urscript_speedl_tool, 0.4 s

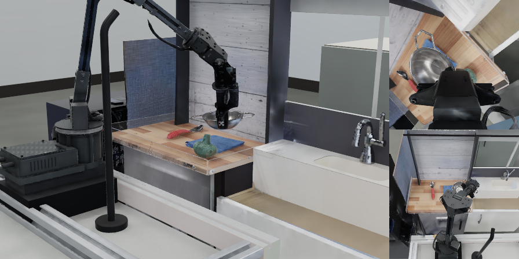R 63 302 1200, 5 93 35, -7 36 -93, 6. Camera 387, 0 26 97, 100 0 0

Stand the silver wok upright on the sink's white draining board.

speedl(in_tool([0.094, 0.063, -0.025, 0.00, 0.00, 0.00]), a=5)
rq_move(255)
